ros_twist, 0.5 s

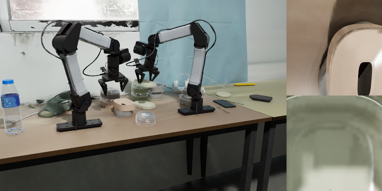R 217 -97 146, 22 13 -97, 38 -93 -4, 88. L 140 111 123, 23 -4 -97, 18 -98 9, 94. Camera -1132 434 429, 90 -35 -25, -36 -93 0

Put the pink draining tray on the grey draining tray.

right_twist: {linear: {x: 0.001, y: 0.016, z: -0.115}, angular: {x: 0.01, y: 0.00, z: 0.05}}
right_gripper: {position: 0.084}
left_twist: {linear: {x: 0.055, y: 0.104, z: -0.030}, angular: {x: 0.01, y: -0.03, z: -0.01}}
left_gripper: {position: 0.098}
